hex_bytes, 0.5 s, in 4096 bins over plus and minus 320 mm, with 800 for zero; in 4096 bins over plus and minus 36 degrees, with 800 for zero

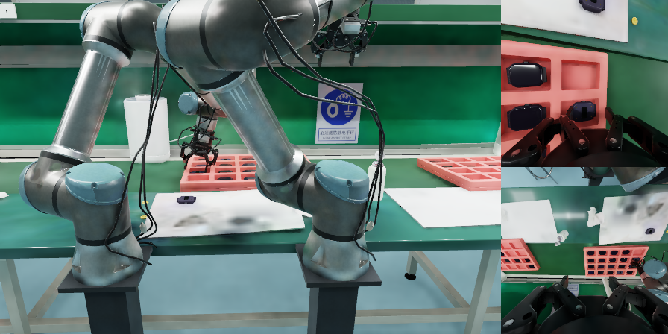R 246 67 1112, 1 88 48, -100 2 -2, 87. L -213 477 1350, -26 97 -2, -96 -26 -7, 72. Camera 503, 0 33 95, 100 0 0

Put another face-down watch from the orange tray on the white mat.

8008008008008008000098027DA8107CE8038022DB
